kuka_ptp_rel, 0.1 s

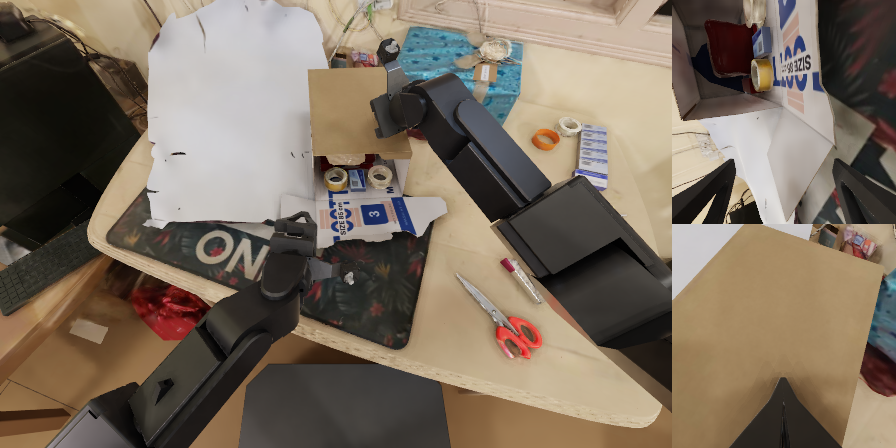R joints -37 14 38 -80 -30 -5 57, 690 -57 151, 63 34 -69, 49 -87 1, 0. L joints -4 -18 -36 112 -61 -32 -39, 471 85 72, 88 -11 -47, -46 6 -88, 74. Torso joints 58. Base. Camera 218 27 552, 49 0 -87, 0 -100 0

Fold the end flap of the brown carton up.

L: PTP_REL {A1 0.60, A2 1.20, A3 -0.65, A4 -0.02, A5 -0.41, A6 -0.56, A7 -0.85}
L: GRIP(87.6)
